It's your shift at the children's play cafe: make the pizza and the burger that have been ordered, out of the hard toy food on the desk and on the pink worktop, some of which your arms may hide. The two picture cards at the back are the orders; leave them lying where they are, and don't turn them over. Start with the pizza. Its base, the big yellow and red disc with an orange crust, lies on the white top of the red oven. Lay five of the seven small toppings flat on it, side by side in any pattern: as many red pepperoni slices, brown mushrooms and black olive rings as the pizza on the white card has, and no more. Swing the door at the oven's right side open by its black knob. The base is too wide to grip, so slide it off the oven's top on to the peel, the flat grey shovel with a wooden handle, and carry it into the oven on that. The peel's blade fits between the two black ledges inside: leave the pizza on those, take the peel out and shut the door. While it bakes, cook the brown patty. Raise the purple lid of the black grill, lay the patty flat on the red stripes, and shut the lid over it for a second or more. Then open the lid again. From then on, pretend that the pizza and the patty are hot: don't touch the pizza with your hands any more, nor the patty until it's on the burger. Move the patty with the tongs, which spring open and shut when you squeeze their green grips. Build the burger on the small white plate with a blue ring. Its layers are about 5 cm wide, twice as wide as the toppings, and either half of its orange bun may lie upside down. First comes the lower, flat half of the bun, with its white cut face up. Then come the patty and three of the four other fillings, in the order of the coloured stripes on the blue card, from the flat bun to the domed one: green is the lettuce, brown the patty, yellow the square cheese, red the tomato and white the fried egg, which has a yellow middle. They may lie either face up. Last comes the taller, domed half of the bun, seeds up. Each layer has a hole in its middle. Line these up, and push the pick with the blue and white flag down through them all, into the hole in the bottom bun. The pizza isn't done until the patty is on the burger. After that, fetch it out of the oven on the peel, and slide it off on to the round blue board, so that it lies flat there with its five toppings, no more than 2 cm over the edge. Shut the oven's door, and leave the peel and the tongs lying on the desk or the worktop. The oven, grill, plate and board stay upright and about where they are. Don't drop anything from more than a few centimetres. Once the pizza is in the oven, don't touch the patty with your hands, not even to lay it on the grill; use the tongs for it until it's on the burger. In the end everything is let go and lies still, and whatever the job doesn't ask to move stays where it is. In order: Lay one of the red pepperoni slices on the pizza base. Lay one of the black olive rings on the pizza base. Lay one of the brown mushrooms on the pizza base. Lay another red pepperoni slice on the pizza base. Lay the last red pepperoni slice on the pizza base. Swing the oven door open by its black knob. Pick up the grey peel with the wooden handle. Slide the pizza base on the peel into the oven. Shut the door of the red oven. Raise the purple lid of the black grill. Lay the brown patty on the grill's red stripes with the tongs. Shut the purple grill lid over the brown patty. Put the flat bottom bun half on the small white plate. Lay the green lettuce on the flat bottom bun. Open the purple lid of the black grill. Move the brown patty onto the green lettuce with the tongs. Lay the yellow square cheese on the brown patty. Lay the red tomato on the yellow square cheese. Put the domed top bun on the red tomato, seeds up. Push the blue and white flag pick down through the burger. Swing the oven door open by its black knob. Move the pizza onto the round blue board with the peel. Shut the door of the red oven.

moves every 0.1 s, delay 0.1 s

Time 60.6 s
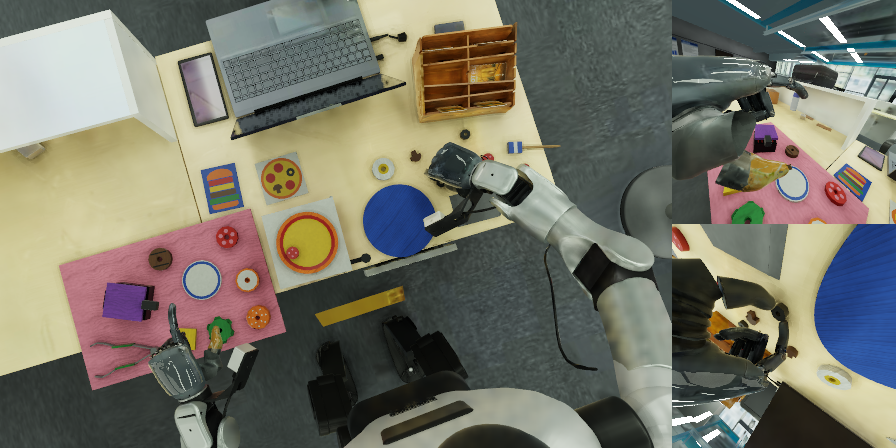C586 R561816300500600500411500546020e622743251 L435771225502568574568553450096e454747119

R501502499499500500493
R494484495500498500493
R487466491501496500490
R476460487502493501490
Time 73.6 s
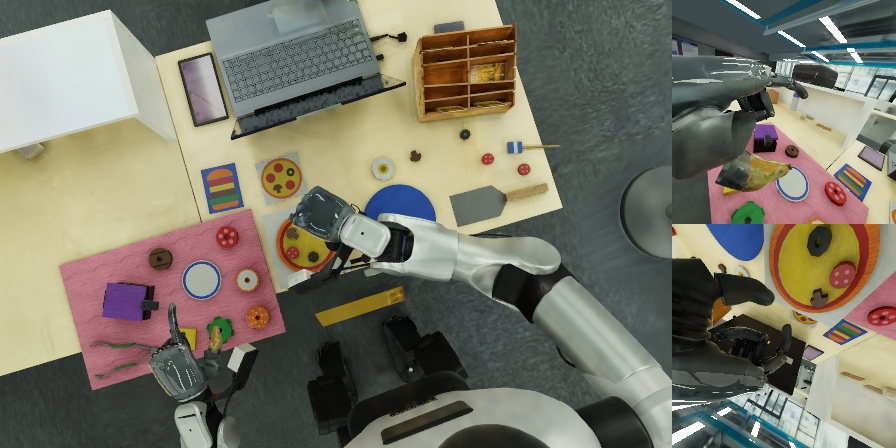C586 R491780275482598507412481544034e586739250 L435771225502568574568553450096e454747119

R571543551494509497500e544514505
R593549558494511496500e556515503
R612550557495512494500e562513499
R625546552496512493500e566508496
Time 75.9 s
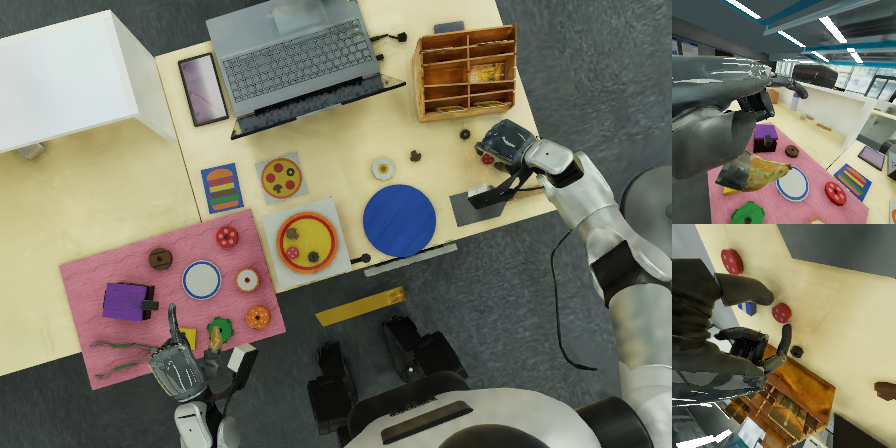C586 R589816313500600500421500561033e629743250 L435771225502568574568553450096e454747119

R499501500500499500479
R499502500500500500486
R499501500500500500489
R499501500500500500489
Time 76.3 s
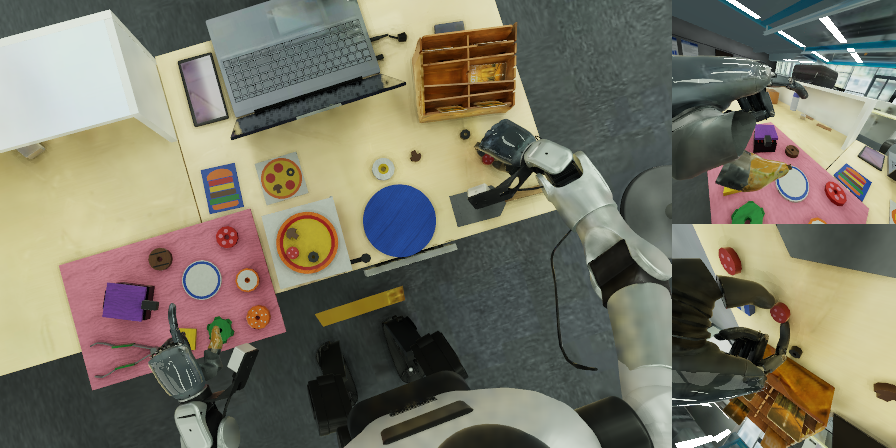C586 R589816313499600500421500561025e629743250 L435771225502568574568553450096e454747119

R499490500500500500489
R499479499
R501483501e517492501
R502495501e507494503
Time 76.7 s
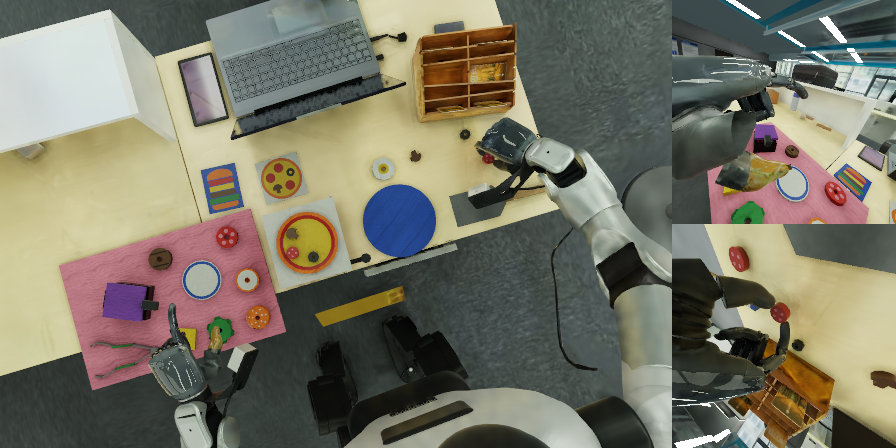C586 R588811313499600499421500561025e632742249 L435771225502568574568553450096e454747119

hold
hold
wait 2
R488496494
R476493488
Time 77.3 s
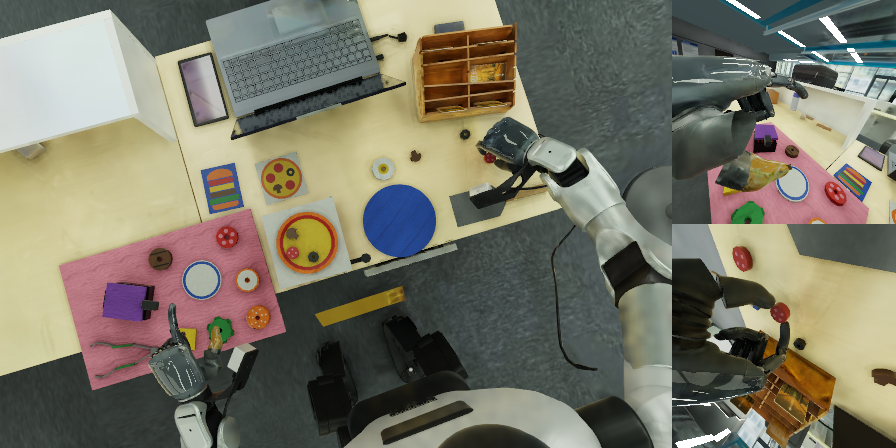C586 R587810313500600500421500562025e634741249 L435771225502568574568553450096e454747119

R469492483500498500490
R470492483
R468492482499498501490
R468492482
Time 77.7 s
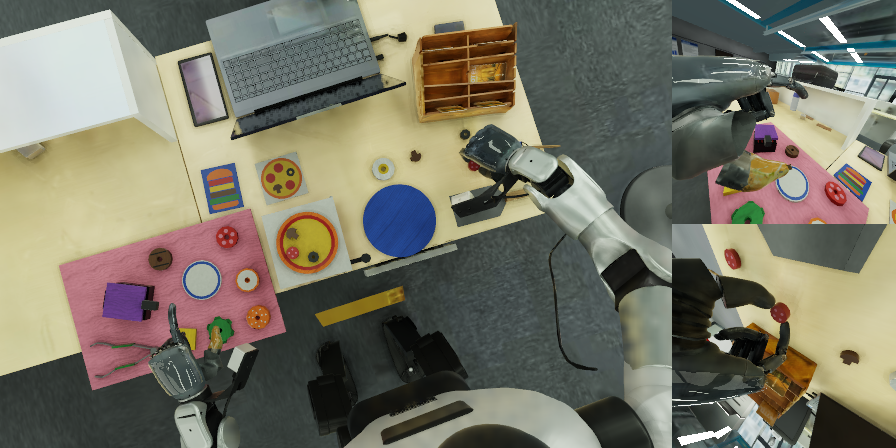C586 R576807307500600500420500560025e633742248 L435771225502568574568553450096e454747119

R468491483
R468491483500498501490
R468491483
R468492483
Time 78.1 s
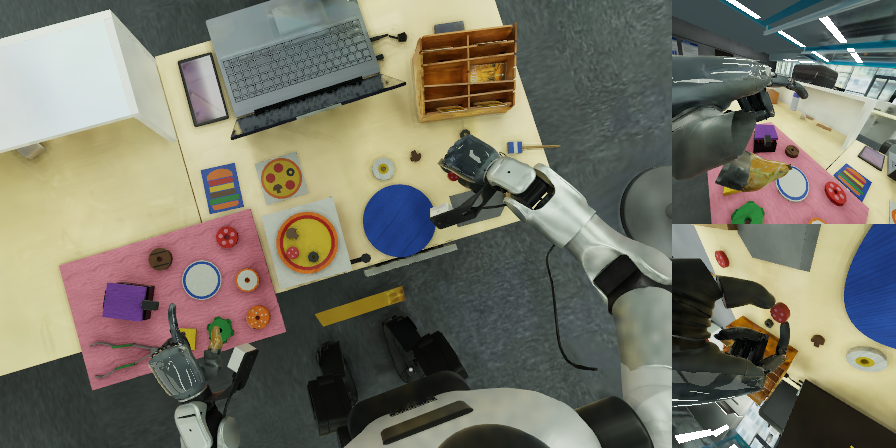C586 R564803300500600500420500559025e630745247 L435771225502568574568553450096e454747119

R468491482
R468491482499498500490
R468491483
R467490484
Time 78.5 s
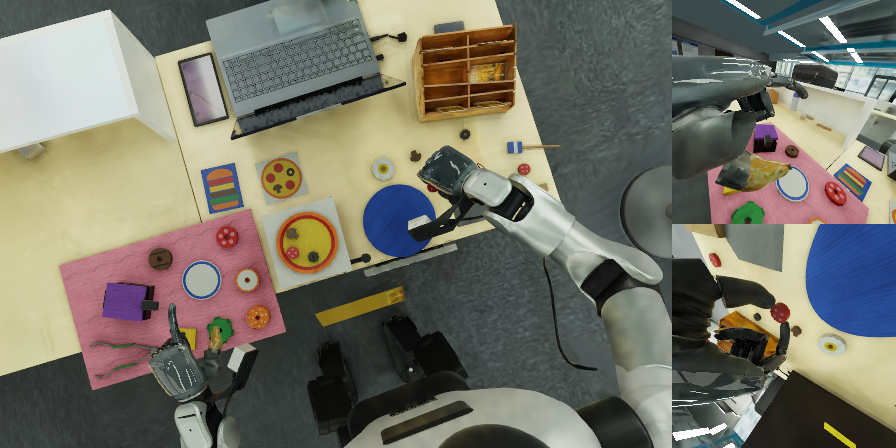C586 R552800294501600499419501559025e625747246 L435771225502568574568553450096e454747119

R467489483500498501490
R468490483
R468490484
R468490484
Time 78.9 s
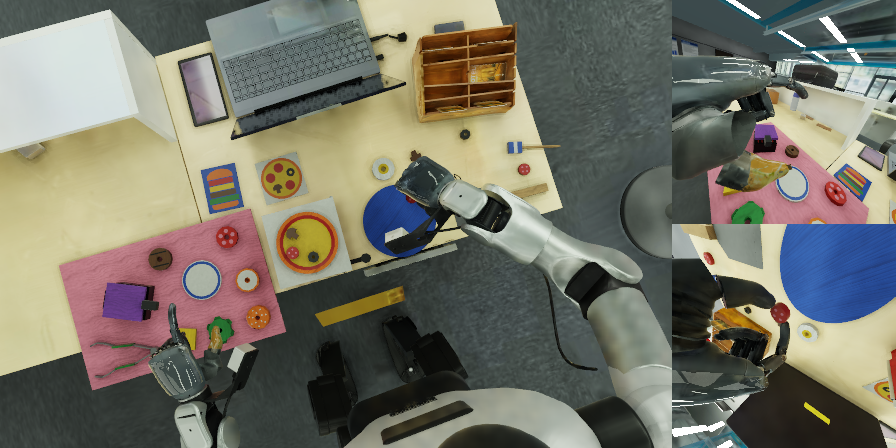C586 R540797288501600499418501558025e617749245 L435771225502568574568553450096e454747119

R467489484500498501490
R468489484
R468489484
R469490484
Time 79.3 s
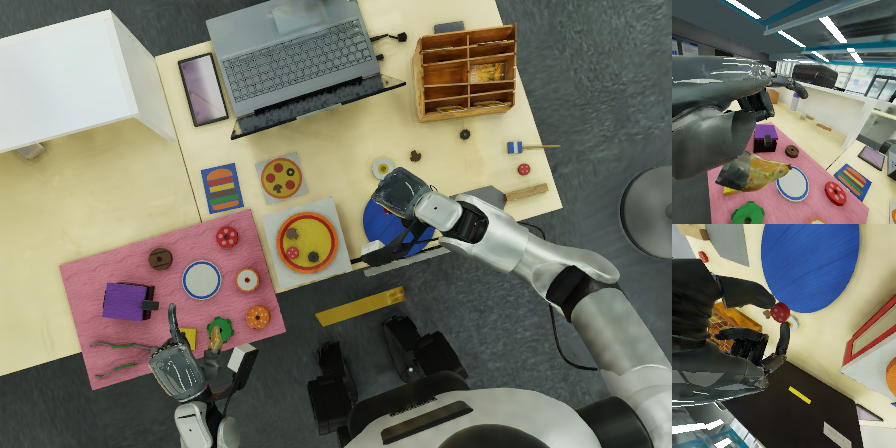C586 R528793281500600499418501557025e608750244 L435771225502568574568553450096e454747119

R469490484501498501490
R469490484
R469490484
R469490484
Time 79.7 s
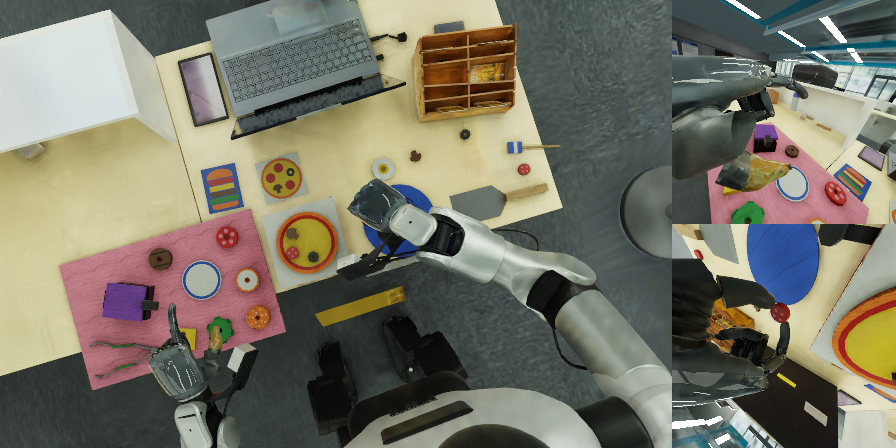C586 R516789275500600500417500556024e598750242 L435771225502568574568553450096e454747119

R469490484500499500490
R470490485e470497489
R481493491e480499490
R483495490
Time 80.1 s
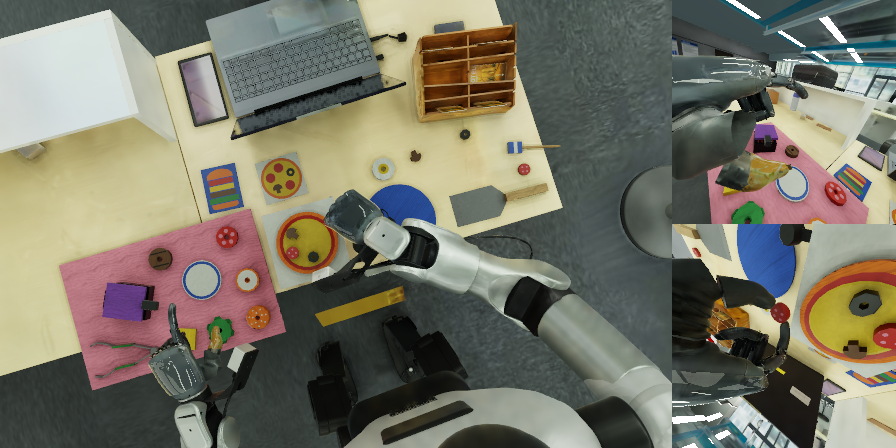C586 R505785270500600500416499555024e588749239 L435771225502568574568553450096e454747119

R484496491499499500490
R482494490
R487496494
R491501495
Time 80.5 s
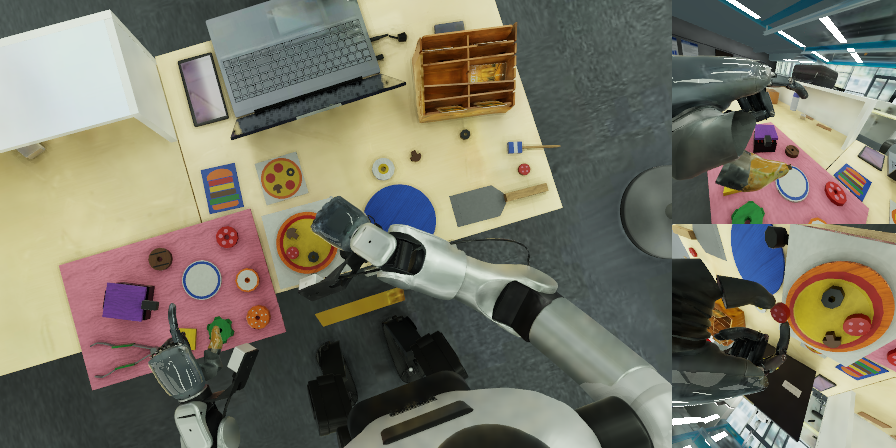C586 R500784266500600499416500554024e583748237 L435771225502568574568553450096e454747119

R493504497
R494505497
R494505497
R495504497
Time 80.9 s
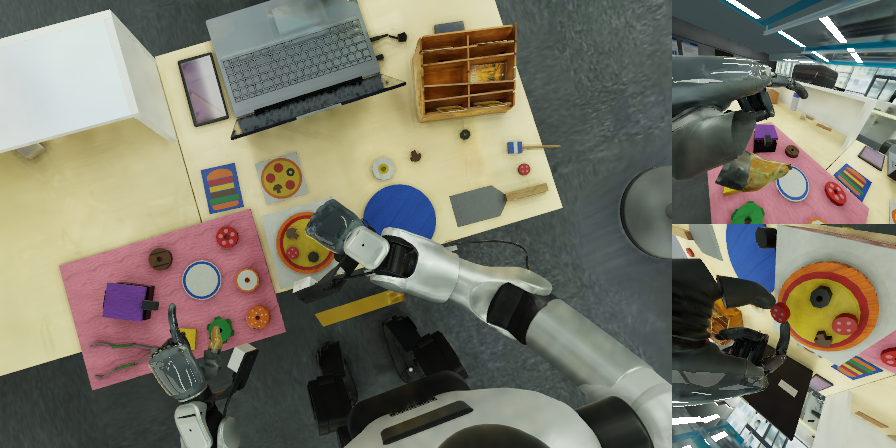C586 R497786265500600499416500554024e581747236 L435771225502568574568553450096e454747119

R495504497
R495504497
R497502498
R498500499
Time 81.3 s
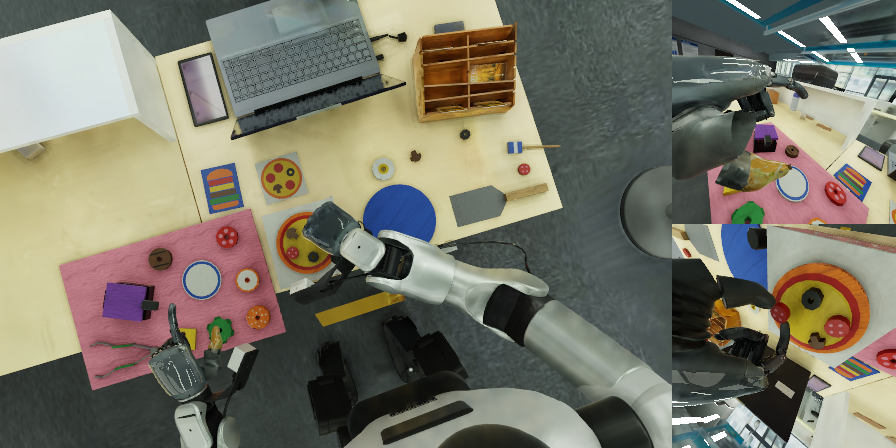C586 R496788265500600499416500554024e580747236 L435771225502568574568553450096e454747119

hold
R499499499
R499499499
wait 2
R498506499
R498512499
R500510499500499499514
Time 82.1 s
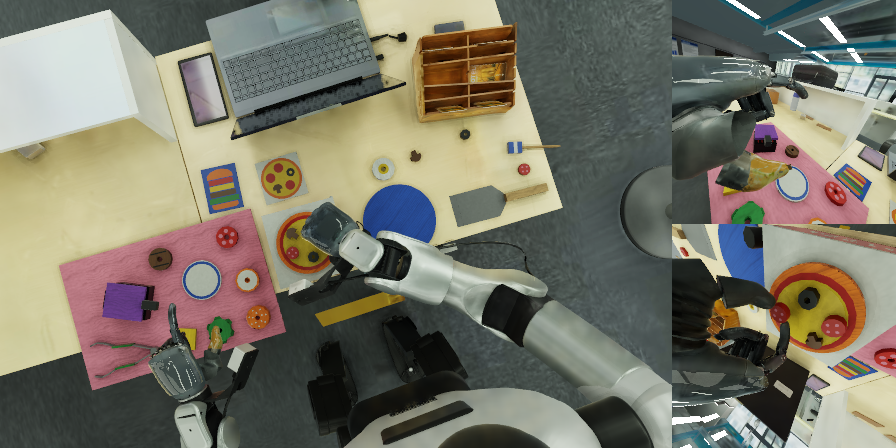C586 R495790265499600500416500554024e579747236 L435771225502568574568553450096e454747119

R501503499
R500499500500500500514
R500499501500500500509
R511482505501499499505
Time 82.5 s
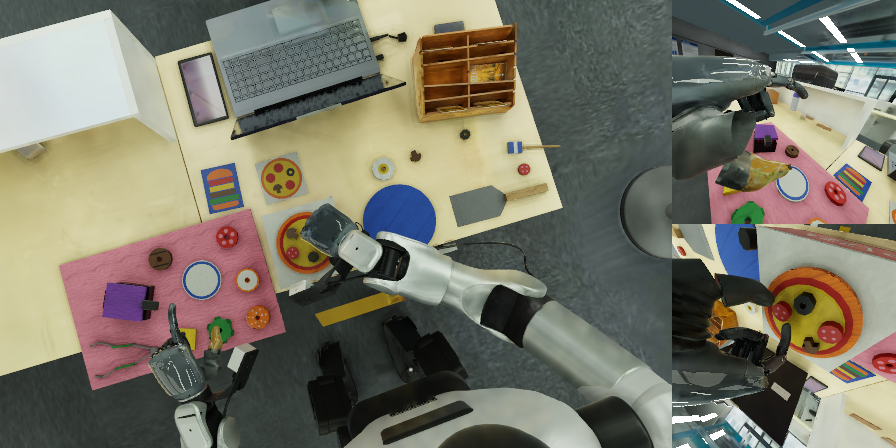C586 R495791264500600500415500553033e581747236 L435771225502568574568553450096e454747119

R521466508502497499500
R530462514504496499500
R536466516505496498500
R523480512503498499500
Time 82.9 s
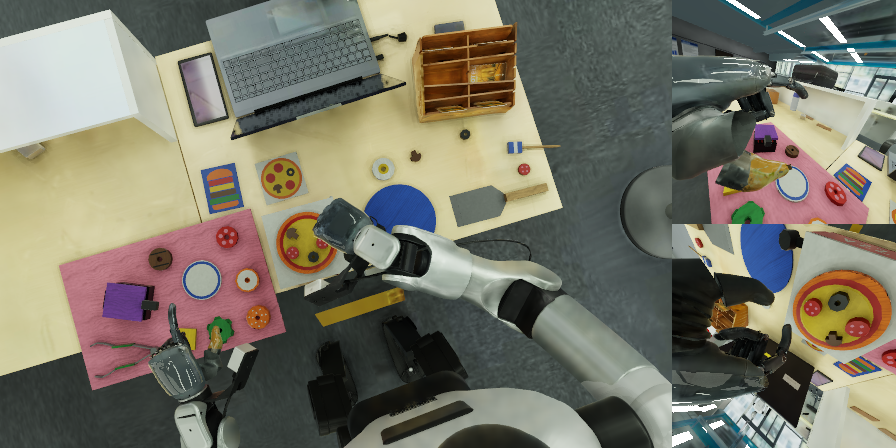C586 R506777268503600504412501548033e587748240 L435771225502568574568553450096e454747119

R507494506
R501500500
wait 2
R503503502e503500501
R507511506499500500500e509501503
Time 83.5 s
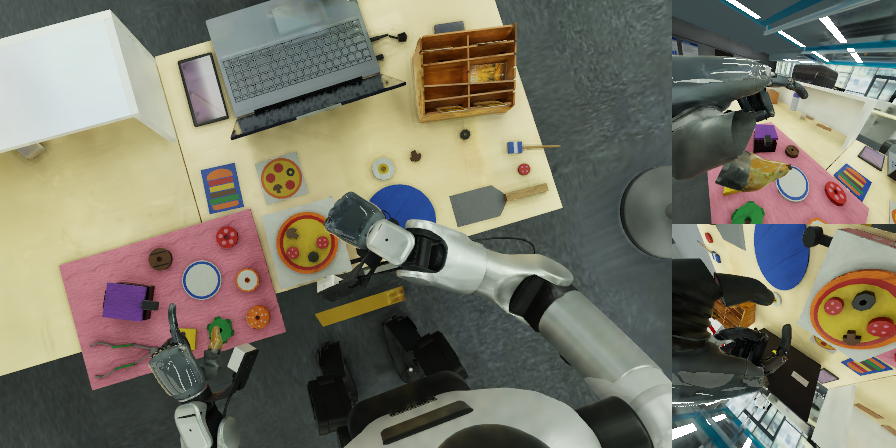C586 R508775269502600505412500548033e591748243 L435771225502568574568553450096e454747119

R515521512498500501500e517501506
R525531519498500500500e526501509
R535539525498500500500e532500510
R545543530498500500500e538498511
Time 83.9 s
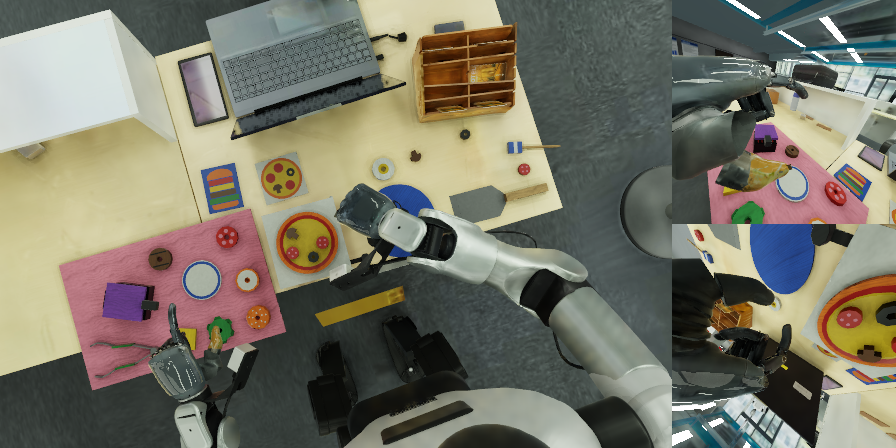C586 R516786276500600502411499547034e600748245 L435771225502568574568553450096e454747119

R557544534e543496511
R569543537499500499500e547493510
R579539538500500499500e549490508
R588534538502500498500e550486506
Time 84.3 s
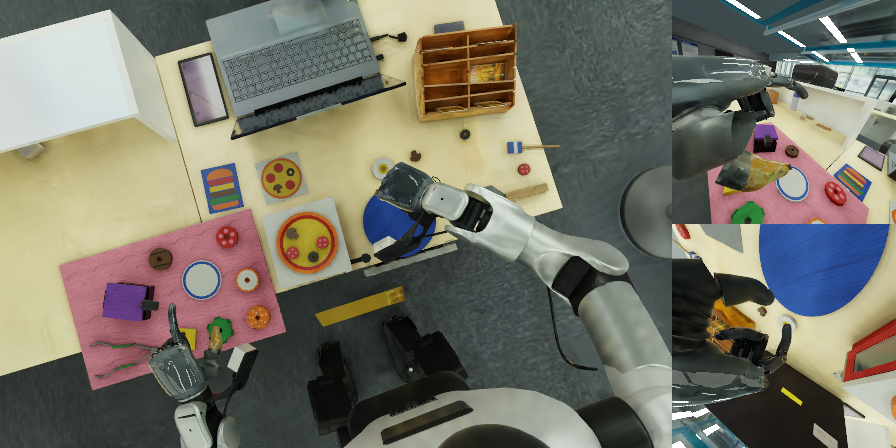C586 R541803290498600501411498545034e618745249 L435771225502568574568553450096e454747119

R593527534504499498500e549484504
R596519530504499497500e547481501
R596511525504498496500e543480499
R590504520505497496500e538480498
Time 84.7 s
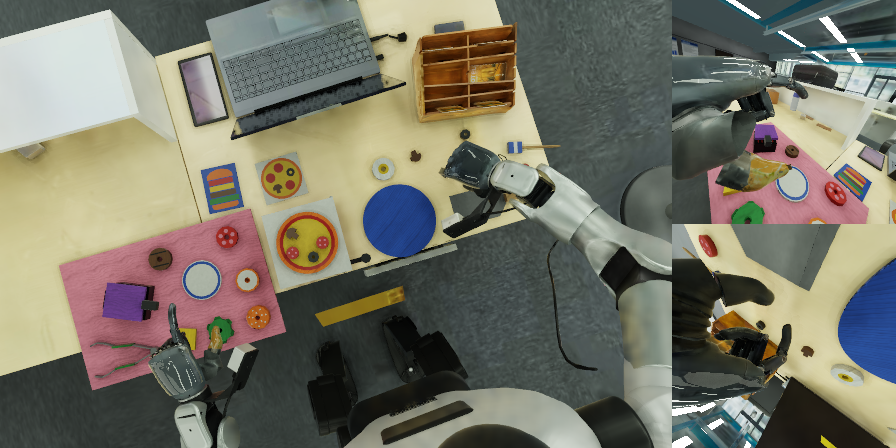C586 R578811302500600506409498542034e636738250 L435771225502568574568553450096e454747119

R581499514505498496500e533481496
R568496509504498496500e526484496
R552496505502498497500e519488497
R532498502501499498500e510493498
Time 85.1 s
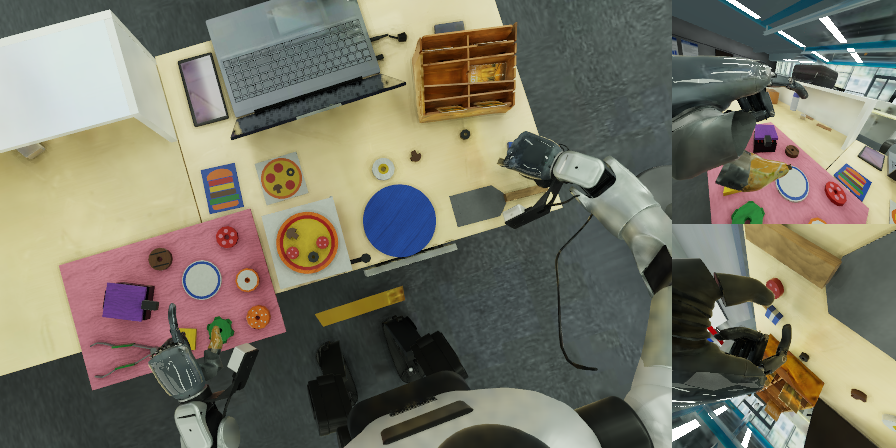C586 R606809307504599512408499538034e647732249 L435771225502568574568553450096e454747119

R513500501e504497499
R503500500
hold
hold
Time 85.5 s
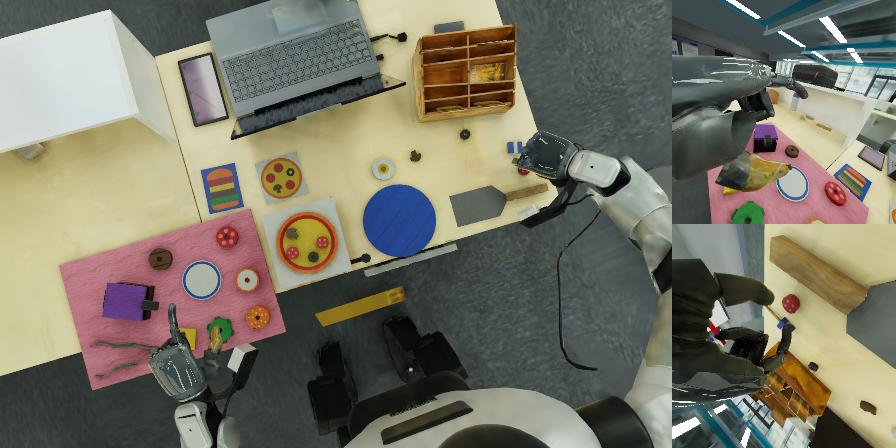C586 R609809307505599512408500538034e648732249 L435771225502568574568553450096e454747119

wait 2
R500510500
R499518500
R498517499
R499511498
R500508499
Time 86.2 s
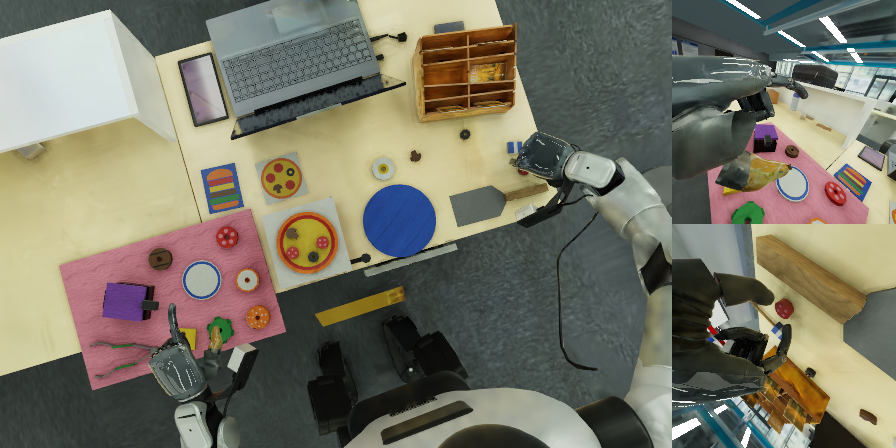C586 R609814308505599513408499539034e644734250 L435771225502568574568553450096e454747119

R500506499500500499487
R499504499500500499487
R500503499500500500479
R500503499500500500486
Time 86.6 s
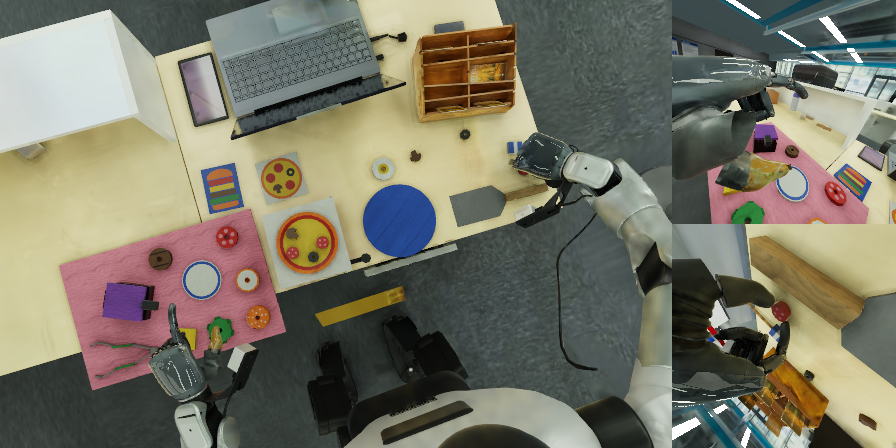C586 R609816308505599513408500538023e643735250 L435771225502568574568553450096e454747119

R500503498499500500490
R500503498499500499490
R500491498500500499490
R500480498
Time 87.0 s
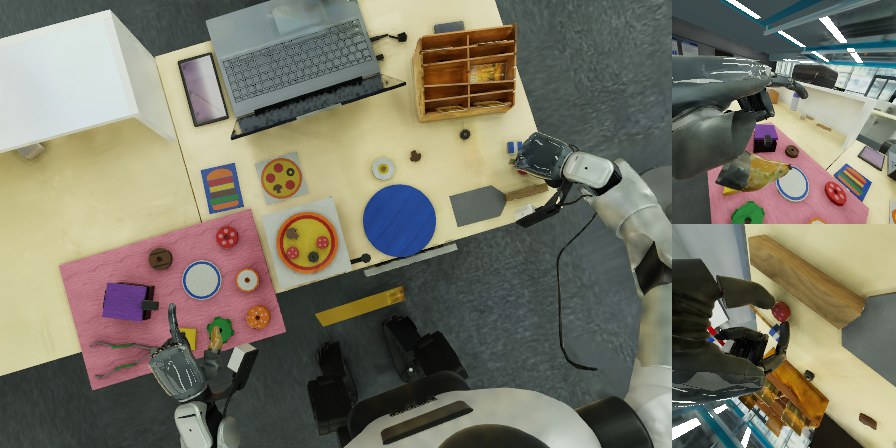C586 R608815307505599512408500538023e644734250 L435771225502568574568553450096e454747119

R502484500
R501495501
hold
hold
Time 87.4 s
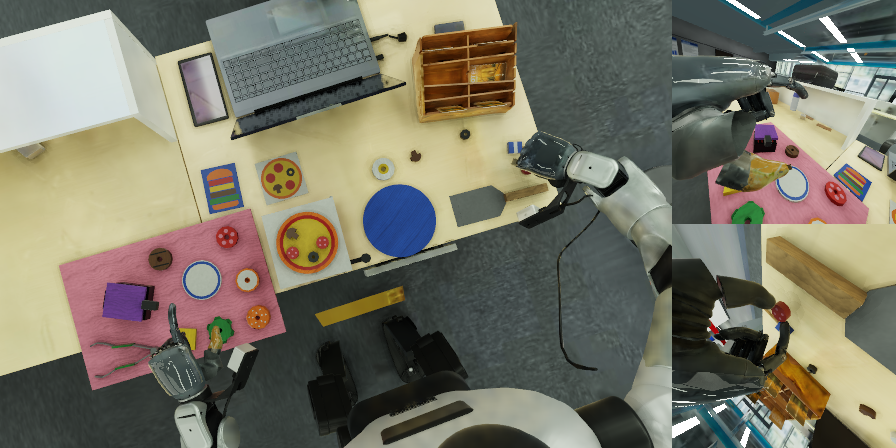C586 R609811307506599513408500538023e648731249 L435771225502568574568553450096e454747119

R487494497500500501490
R475489493500499501490
R469486491501498502490
R470486491501498502490
R469486490501498502490
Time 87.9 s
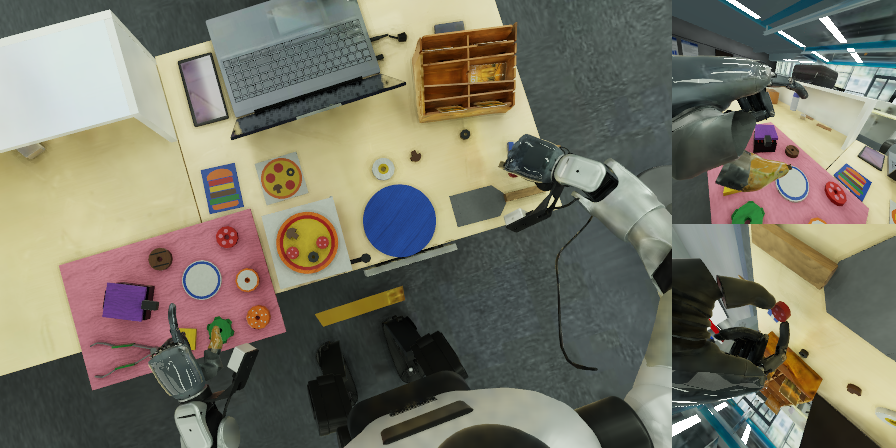C586 R598806304503599513407498537023e649730249 L435771225502568574568553450096e454747119

R469485491501498501490
R469485491501497501490
R469485492501497502490
R468486491501498502490
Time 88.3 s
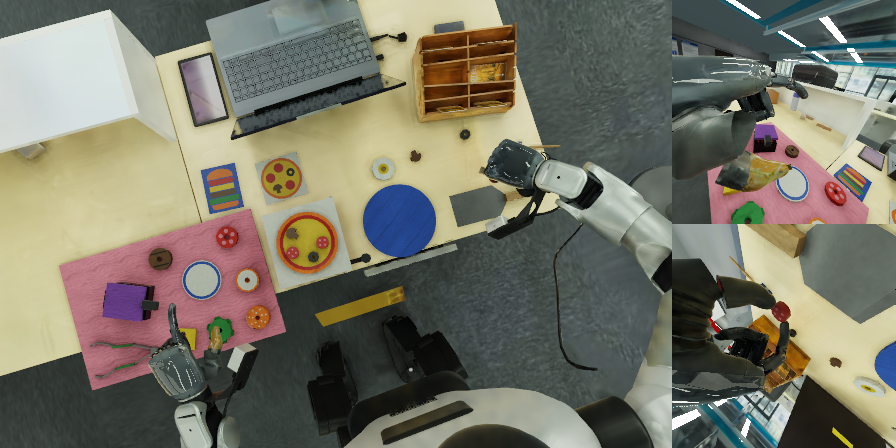C586 R585800300501599514406496534023e649730250 L435771225502568574568553450096e454747119

R468486491501498502490
R467486490500498502490
R467486491500498502490
R467485491501498503490
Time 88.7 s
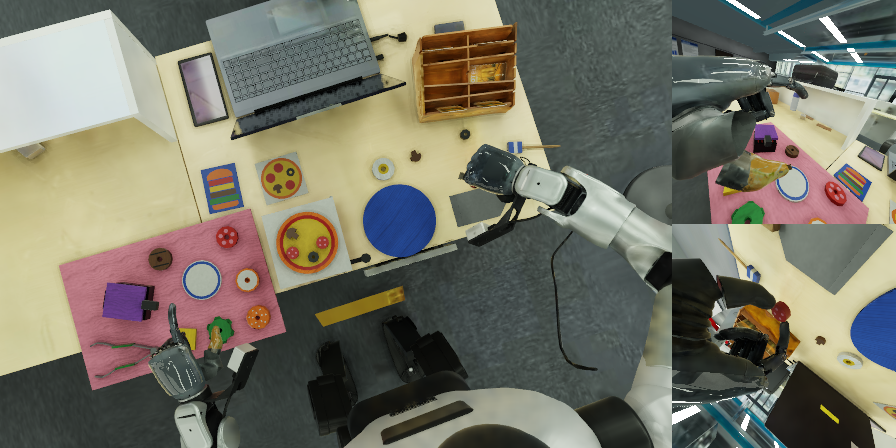C586 R573794297498599515406494532023e646731251 L435771225502568574568553450096e454747119

R467485491501498503490e488508502
R467487490e486509502
R466488490501498502490
R466489490501498502490
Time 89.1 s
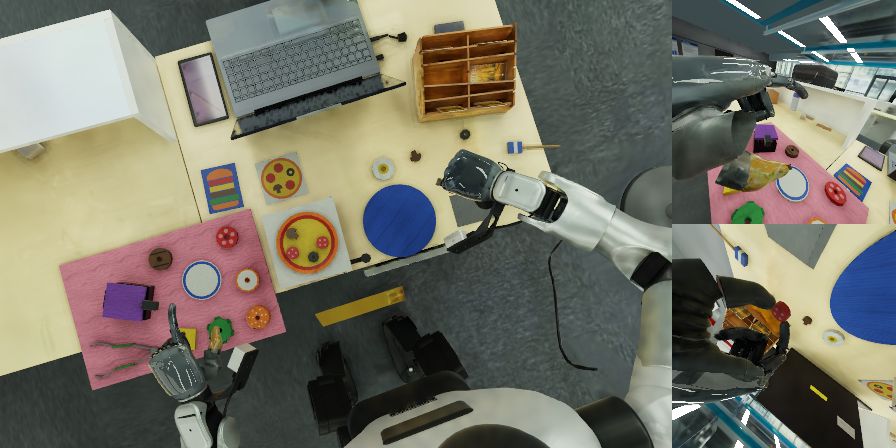C586 R560789293495599515405491530023e640734253 L435771225502568574568553450096e454747119

R466489491501498502490
R465491490501498502490
R465493490501498503490
R464495489501497503490
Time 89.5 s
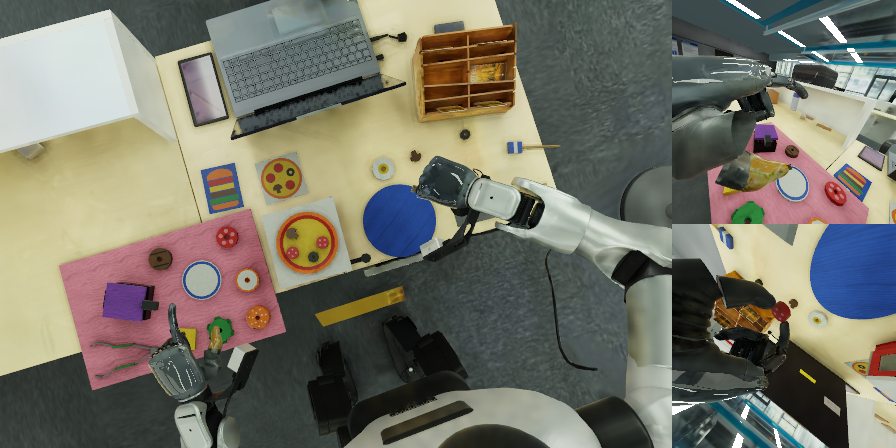C586 R546785289492598516405487528023e632736254 L435771225502568574568553450096e454747119

R465497490
R465498490500498502490
R465499490
R466500491501498502490
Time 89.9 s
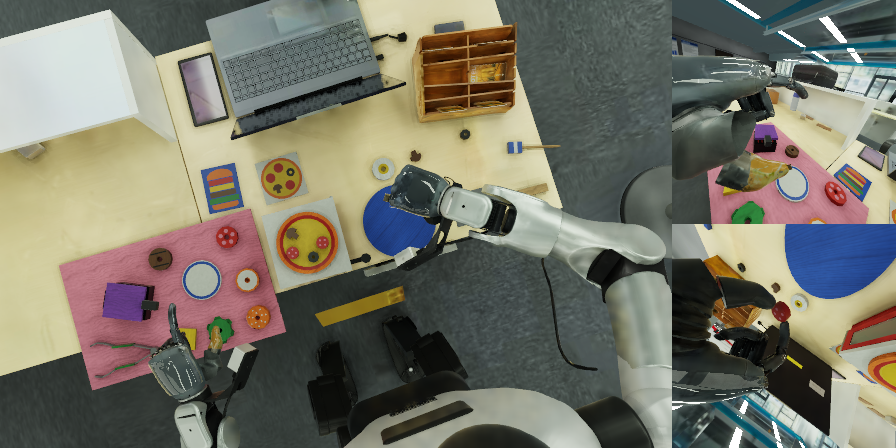C586 R533785285489598516405485526023e622739255 L435771225502568574568553450096e454747119

R465500490501498502490
R465501490501498502490
R465502490
R465502491501499502490e469507492
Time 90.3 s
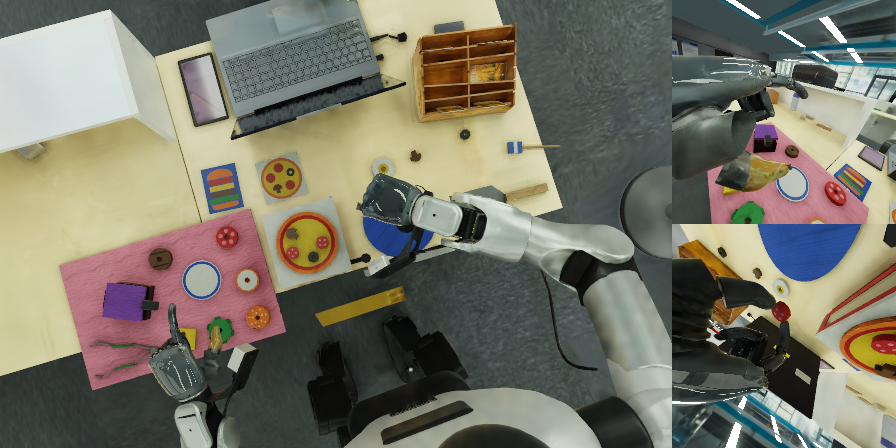C586 R519785281486598517404482523023e610741254 L435771225502568574568553450096e454747119

R465501490501498502490e468507490
R465501488500498502490
R465501489500498502490
R468501491501498502490
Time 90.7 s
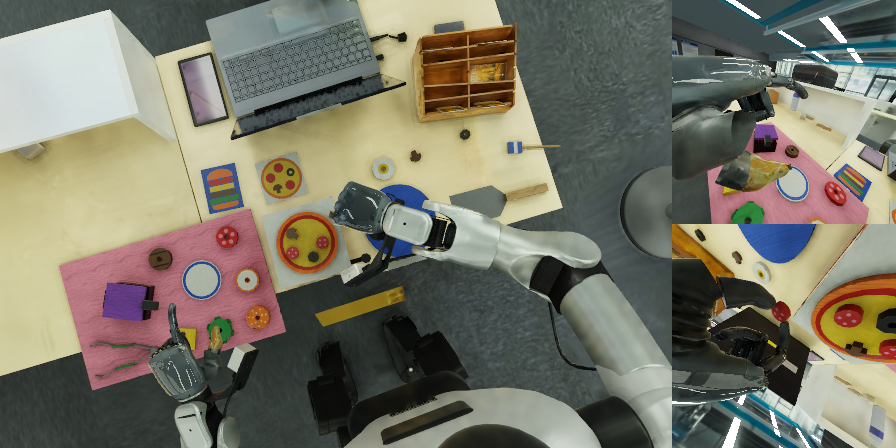C586 R505786277483597517404480521023e598743251 L435771225502568574568553450096e454747119

R473501492
R478501493500499501490
R487500496
R490500497
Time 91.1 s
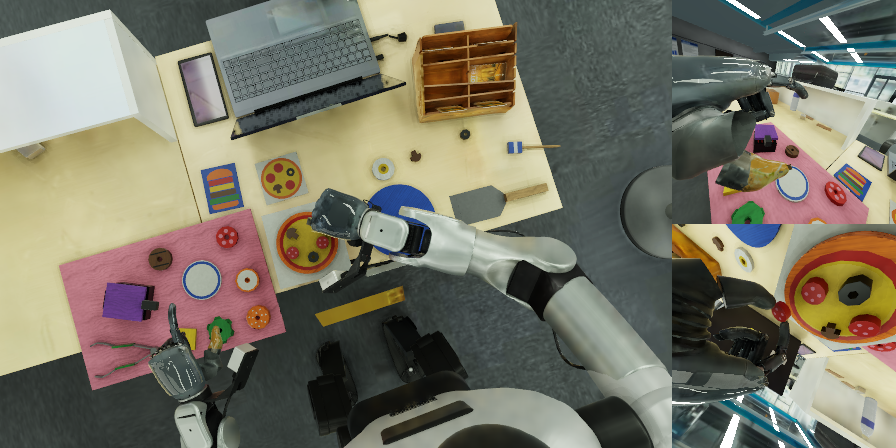C586 R496786274481597517404478519023e589742249 L435771225502568574568553450096e454747119

R489501497501499501490
R488500496
R491501497
R492500498
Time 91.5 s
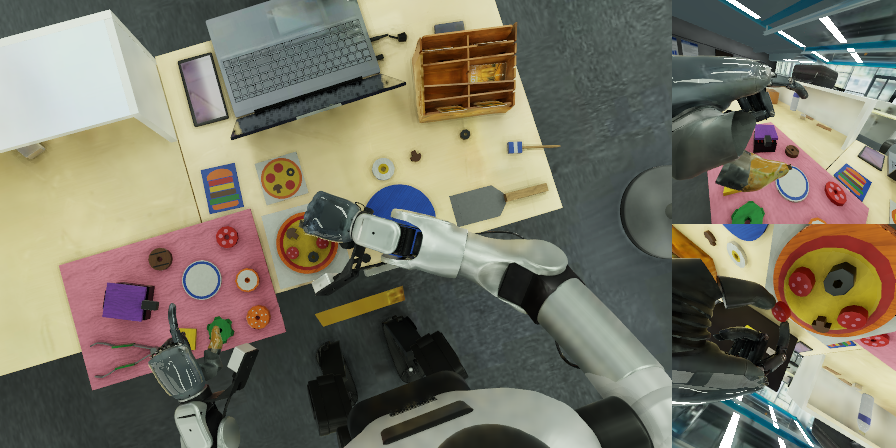C586 R493786273480596518405477519023e586741248 L435771225502568574568553450096e454747119

R493500498
R493500498
R493500497
R495500498
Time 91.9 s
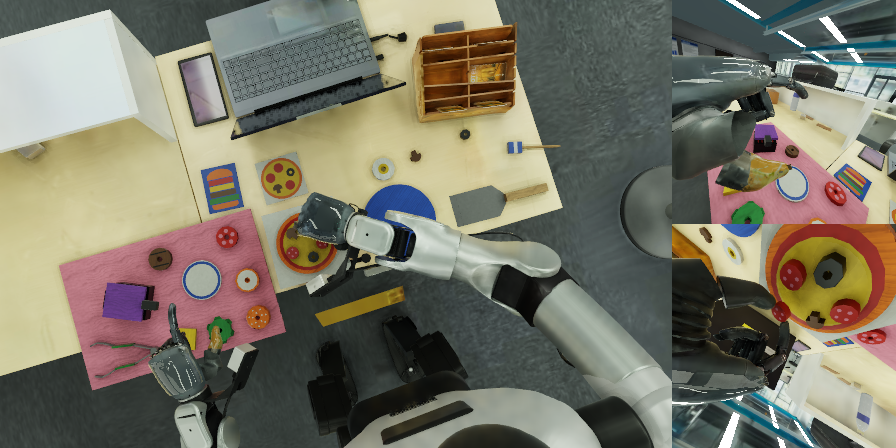C586 R490786272480596518405477519023e583740247 L435771225502568574568553450096e454747119

R497500499
hold
hold
hold
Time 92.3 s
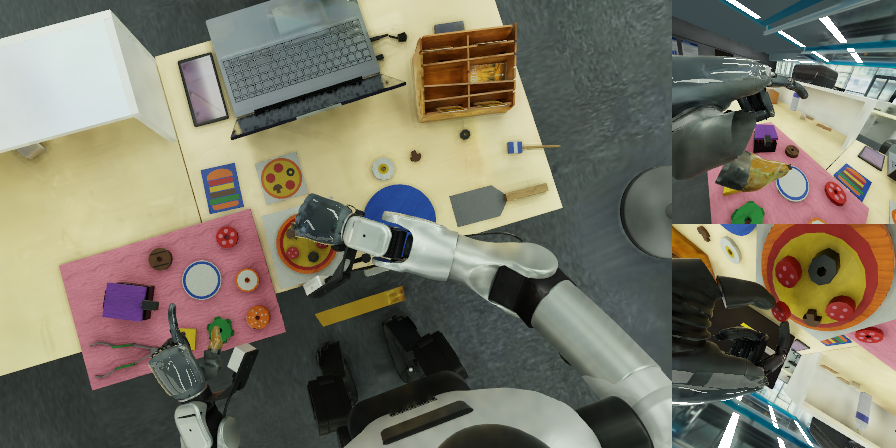C586 R489786272480596518405477519023e582740247 L435771225502568574568553450096e454747119

hold
R500507500501499501490
R501513500
R502511499500500499514
R500503498499500499505
R500499499499500500515
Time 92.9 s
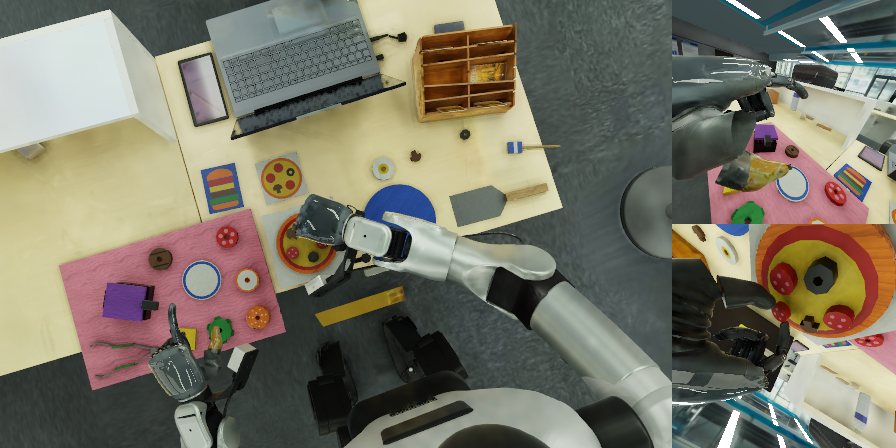C586 R489790272480596518404476517024e582741246 L435771225502568574568553450096e454747119

R500499500500500500515
R506485496499501501523
R512471492497503502517
R518471488496504503530
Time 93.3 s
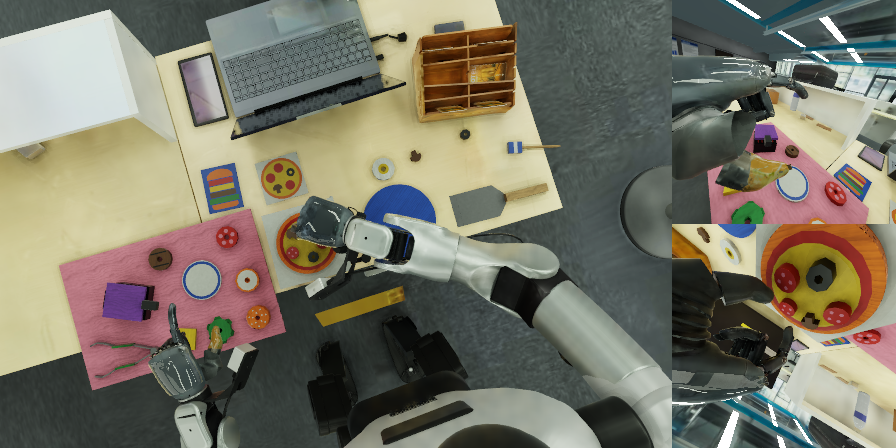C586 R491783270479596517405476519046e585742247 L435771225502568574568553450096e454747119

R521478486496504502524
R514490491497503501513
R505497498e505505496
hold
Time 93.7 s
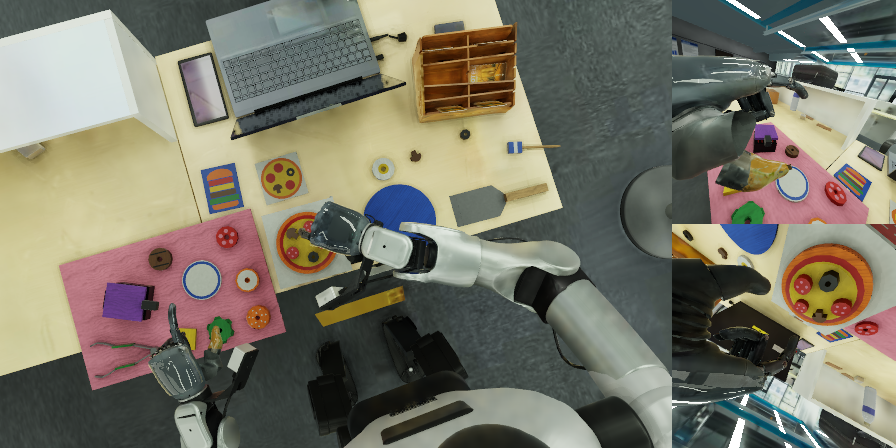C586 R497778267478596515406475524068e593744248 L435771225502568574568553450096e454747119

hold
hold
hold
R502502496498500501500e502503497
R507508488495502503500e509512488
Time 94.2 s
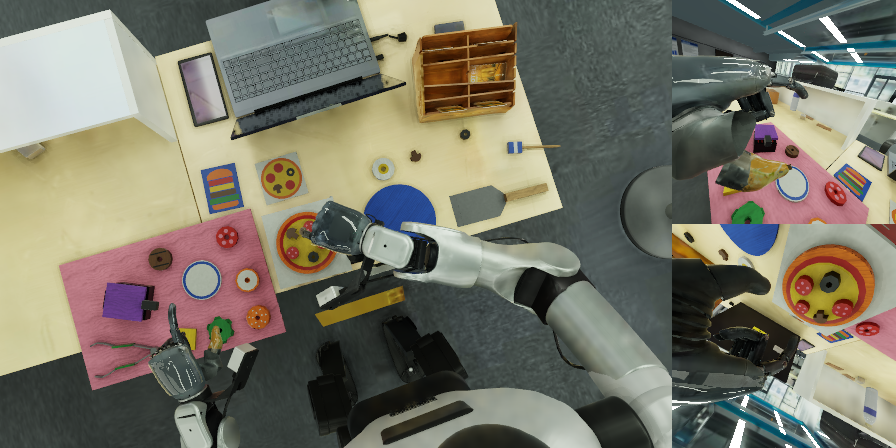C586 R497778266477596514406474524068e594747245 L435771225502568574568553450096e454747119

R516515480491505504500e519522477
R526522474488508505500e527528466
R534524471487511506500e534529457
R539525471487512505500e537526451
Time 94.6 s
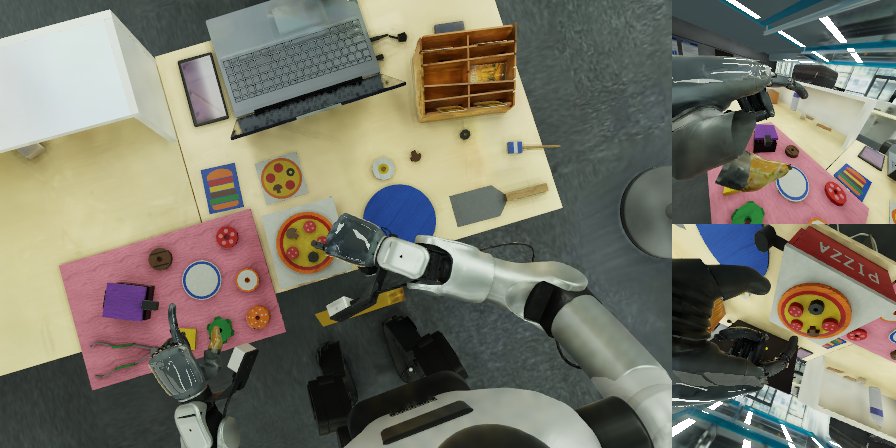C586 R506784257470595502412471538068e603754234 L435771225502568574568553450096e454747119

R542522474488513504500e537520450
R541518478490512503500e534514454
R535515483493510501500e528508463
R523510489496506500500e517503477
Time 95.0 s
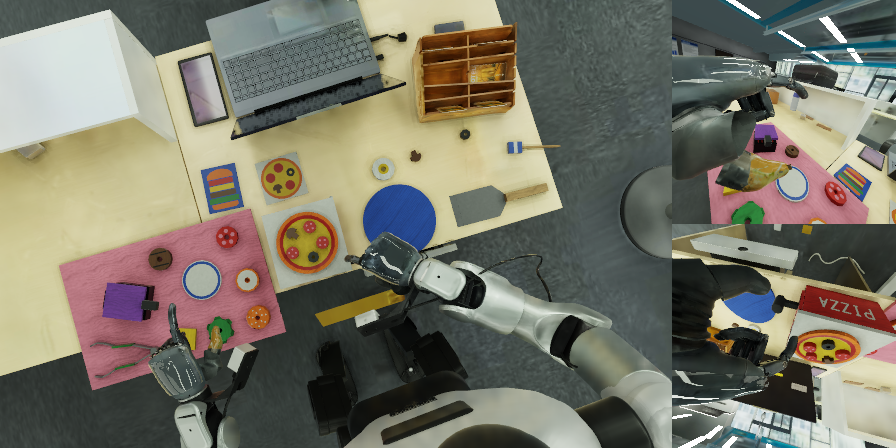C586 R521791248465594495421474555068e615761219 L435771225502568574568553450096e454747119

R510504495e507501491
R503501500
hold
hold
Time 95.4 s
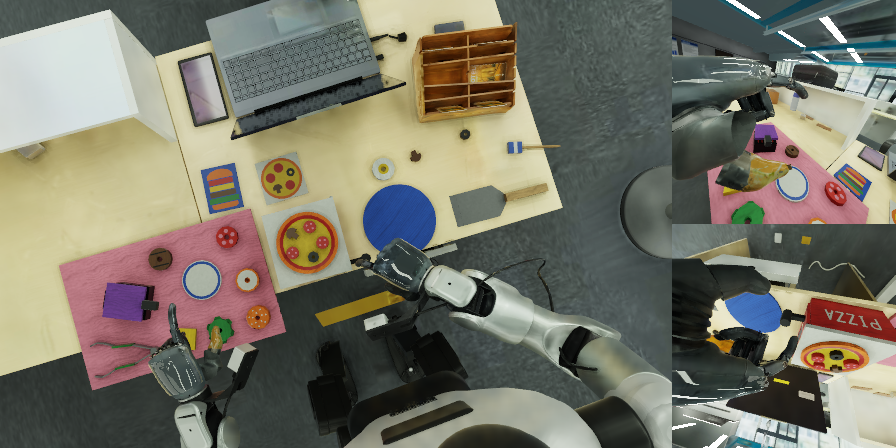C586 R523792247465594494422475557068e618761214 L435771225502568574568553450096e454747119

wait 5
R499511501
R498523503
R498526501
R499521499
R506512501
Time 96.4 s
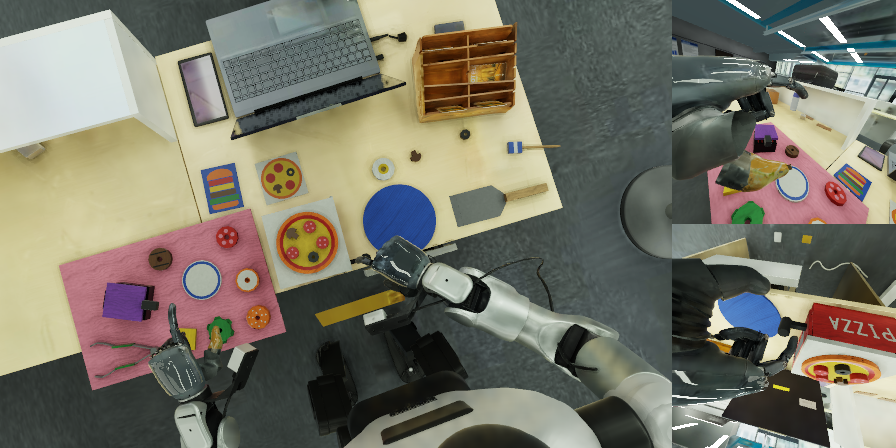C586 R523801248465594494422474557068e618761215 L435771225502568574568553450096e454747119

R512506504
R521502510
R525501514
R527501519
